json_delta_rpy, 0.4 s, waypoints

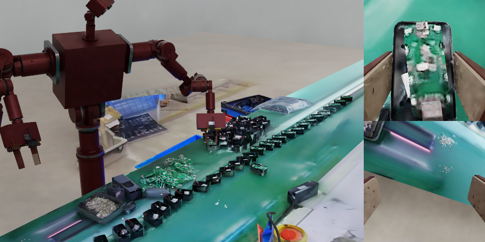R 488 -413 228, 46 3 -89, 57 -78 27, 74. L 409 474 66, 36 -23 -90, -53 -85 0, 42. Base. Head 44 51. Camera 1850 -708 854, -77 54 -34, 57 82 0

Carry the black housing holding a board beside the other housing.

{"right": {"position": {"x": -0.2, "y": -0.2, "z": 0.0}}, "left": {"position": {"x": 58.5, "y": -8.5, "z": 71.3}, "rotation": {"roll": -0.1, "pitch": 0.3, "yaw": 14.1}, "grip": 0.41}}
